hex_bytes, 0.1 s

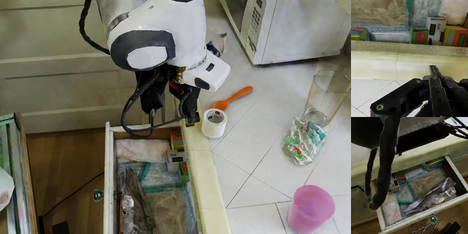R 34 584 551, 8 99 8, -19 -6 98, 0. Camera 641, 0 72 70, 100 0 0

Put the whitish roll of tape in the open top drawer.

7B080B7D48137E77D18C6
